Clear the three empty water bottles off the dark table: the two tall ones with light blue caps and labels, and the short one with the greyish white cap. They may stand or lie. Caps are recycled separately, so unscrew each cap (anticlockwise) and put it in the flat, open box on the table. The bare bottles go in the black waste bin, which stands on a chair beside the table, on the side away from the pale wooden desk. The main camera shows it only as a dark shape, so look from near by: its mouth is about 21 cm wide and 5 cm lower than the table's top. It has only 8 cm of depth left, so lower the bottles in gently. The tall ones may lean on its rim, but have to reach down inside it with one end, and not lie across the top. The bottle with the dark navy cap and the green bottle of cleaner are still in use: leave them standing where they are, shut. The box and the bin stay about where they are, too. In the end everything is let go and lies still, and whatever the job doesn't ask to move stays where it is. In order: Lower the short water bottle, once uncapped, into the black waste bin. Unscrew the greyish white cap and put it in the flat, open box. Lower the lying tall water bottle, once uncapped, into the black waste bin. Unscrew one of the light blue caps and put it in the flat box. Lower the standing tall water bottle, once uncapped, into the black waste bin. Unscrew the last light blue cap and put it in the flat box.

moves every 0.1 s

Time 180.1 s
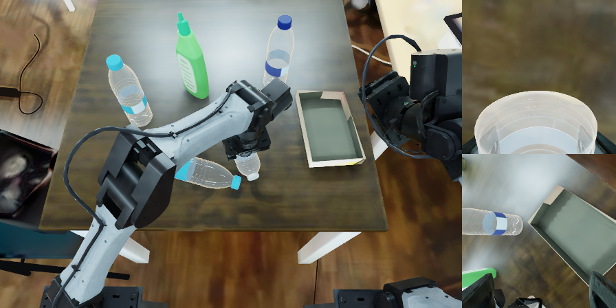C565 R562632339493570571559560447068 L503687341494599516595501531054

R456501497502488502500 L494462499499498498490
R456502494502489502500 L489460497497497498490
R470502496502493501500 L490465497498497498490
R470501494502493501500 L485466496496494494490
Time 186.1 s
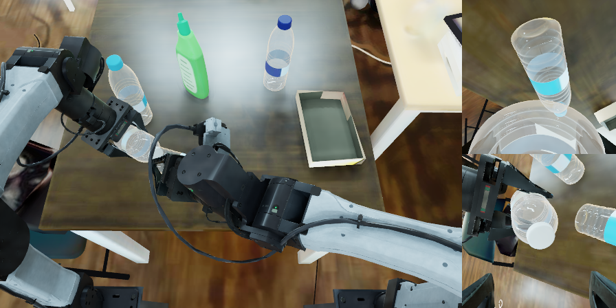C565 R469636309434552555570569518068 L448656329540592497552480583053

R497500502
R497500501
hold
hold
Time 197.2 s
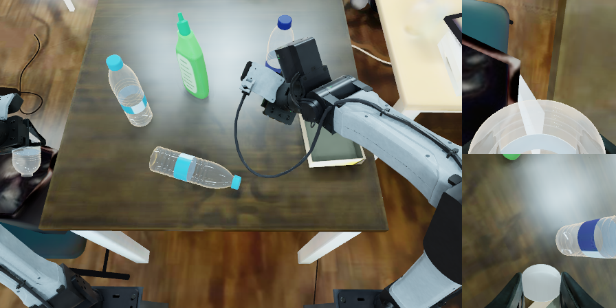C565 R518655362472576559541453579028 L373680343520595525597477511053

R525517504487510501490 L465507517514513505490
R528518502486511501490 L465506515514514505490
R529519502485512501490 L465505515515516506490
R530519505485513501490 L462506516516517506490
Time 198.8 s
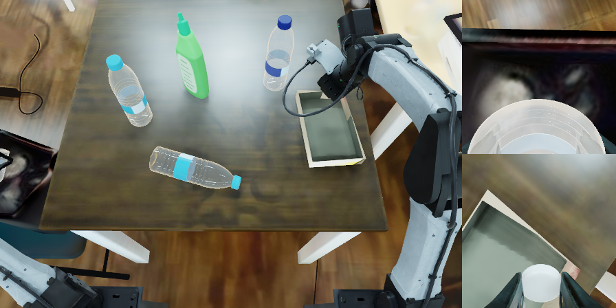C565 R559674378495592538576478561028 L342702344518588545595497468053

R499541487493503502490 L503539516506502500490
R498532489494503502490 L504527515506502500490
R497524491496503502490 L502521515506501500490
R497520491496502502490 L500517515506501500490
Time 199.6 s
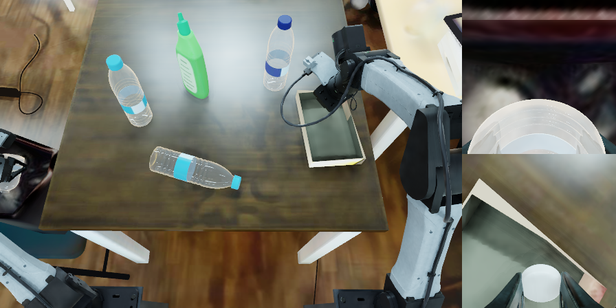C565 R558682378495592538577479561028 L343716346518587545594498466053

R498513486494502501490 L503510512505500499490
R498513486494502501490 L503511512505500498490
R498513485493502501490 L504513510504500498490
R499513485493502501490 L504513509504500497490
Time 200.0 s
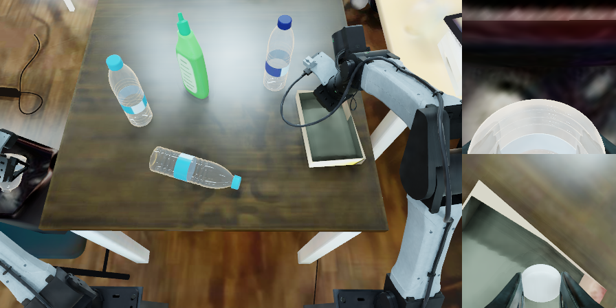C565 R558682378495592539577479561028 L342718347517587546594499466053

R499513485493502501490 L504509509504500498490
R499513485493502501490 L504506509504500498490
R498513485493502501490 L504506509504501498490
R499513485493502501490 L505507508503501497490
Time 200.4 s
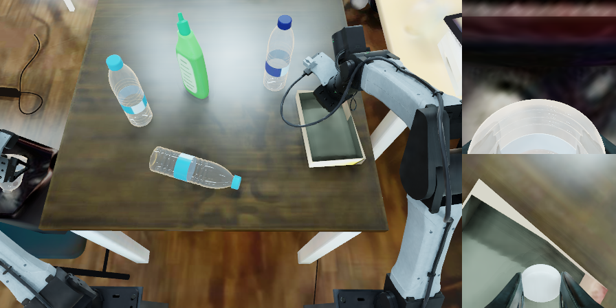C565 R558683378495592538577479561028 L342718347517587546594499467053

R499512486494502501490 L505507508503501497490
R499511487494502501490 L504506508504501498490
R499510488494502501490 L504506509504501498490
R499508489495502501490 L504506509504501498490
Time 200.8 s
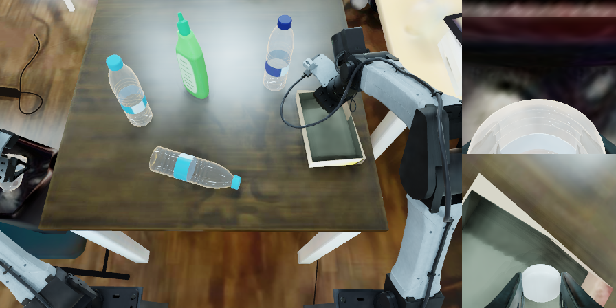C565 R558684377495593537577480560028 L342718347517587546594499467053

R500508489495502501490 L504506508504501498490
R499508489495501501490 L504506508504501498490
R499508489495501501490 L504506509504501498490
R499508489495501501490 L504506508504501498490
R499508489495501501490 L505506508504501498490
R499508489495501501490 L505507508504501498490
R499508490495501501490 L505506508503501497490
R499505492496501500490 L505506508503501497490
R500503495 L505506508504501498490
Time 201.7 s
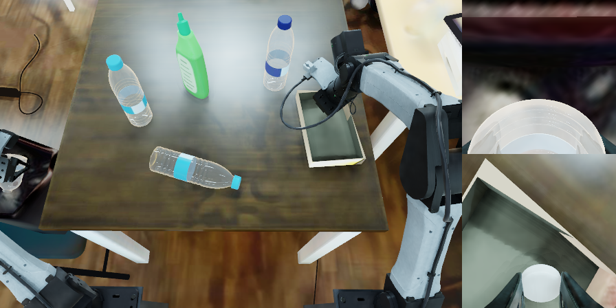C565 R558685375495594534578482560027 L342718347517587546594499467053

R500502497 L504506508504501498490
R500502498 L504506508504501498490
L505506508504501498490
L505506508504501498490
L505507508503501497490
L505507508503501497490
L505506508504501498490
L504506508504501498490
L504506508504501498490
L505506508504501497490
L505506508504501498490
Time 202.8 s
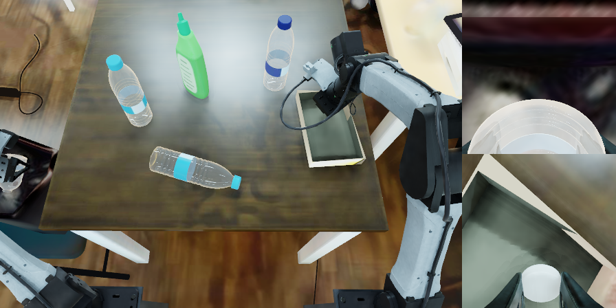C565 R558686374495594533578483560027 L342718347517587546594499467053

R500509500 L502504503504501498519
R500517500 L499501498504501498519
R500516501 L499501498503501497513
R500509503 L500500500504501497500
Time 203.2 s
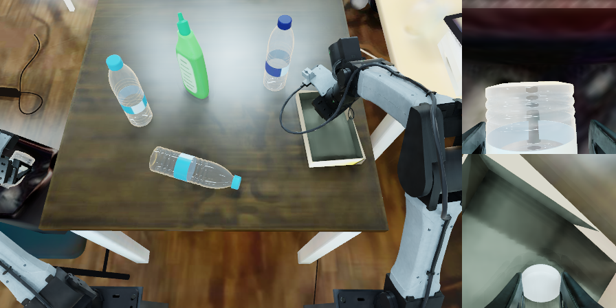C565 R559690373495595531578484561027 L342719346517587546594499467071

R499501505503500500521 L499490497504501498500
R499501505503500500521 L498479495504501498500
R499500505503500500515 L496466490504501498527
R499499505 L493452489505501499527
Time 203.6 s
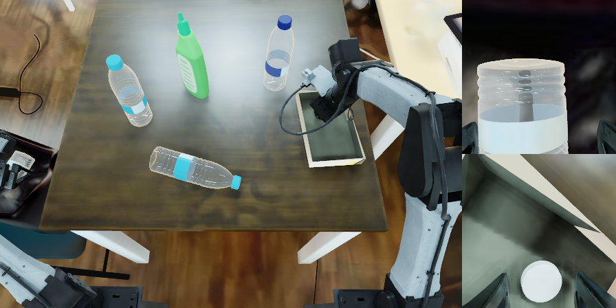C565 R559690373495595532578484560047 L342717342519588544594495467090

R499498505 L491445490507502501514
R499487503 L505439493506507501500
R500476502 L522437494504512501500
R500463501502500500521 L538447499502516500500
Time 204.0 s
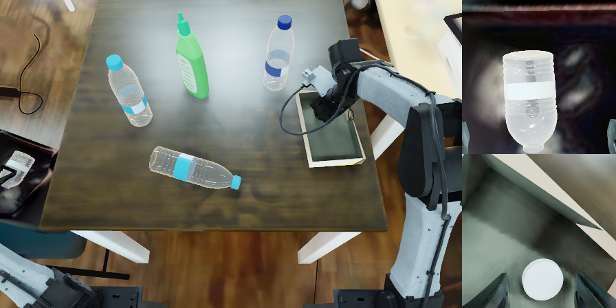C565 R559690373495595530578485561052 L341700338519588544593499463097

R499450503503500500521 L546458504501518500500
R499440504504500501511 L549469508501519500500
R499446503505500501500 L537481505500514500500
R494447498505501503500 L534482503500513501500
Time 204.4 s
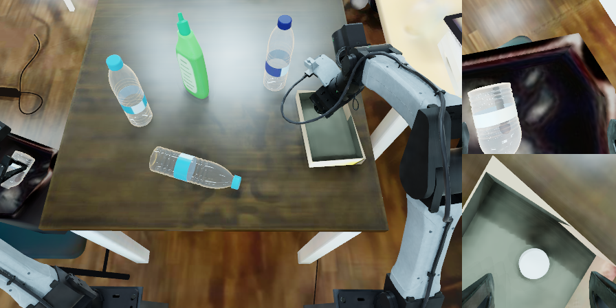C565 R559681373495595530578485560068 L355692340526588539585497448097

R490451493504503506500 L534480503501513503500
R485450492503504509500 L539477503501515503500
R486454495504503508500 L531479505502512503500
R481463493505504511500 L531479505502512503500
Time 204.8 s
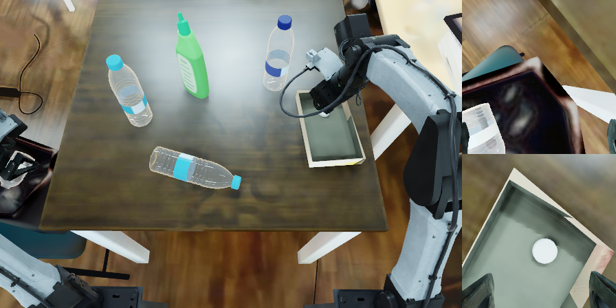C565 R556674371492595529581490558068 L366688340529589534578498438097

R476473489504505514500 L533481502501513503500
R471481485504506517500 L540480500500514503500
R475482491504505514500 L532481502501512503500
R474481493505506515500 L533482501502512502500
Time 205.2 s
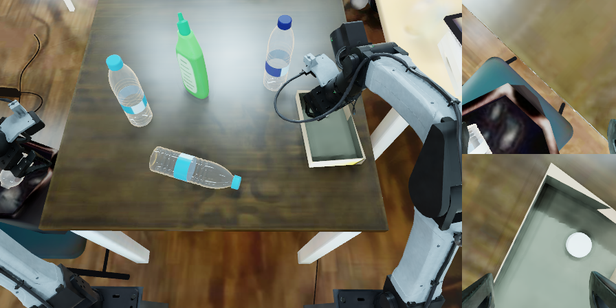C565 R550674365483595527585500553068 L377684340531591529569499428097

R472479495506506516500 L534483500501512502500
R469479489506507518500 L540482498501514502500
R474477494507505515500 L532484500501511502500
R474475495507505516500 L533484500502511502500
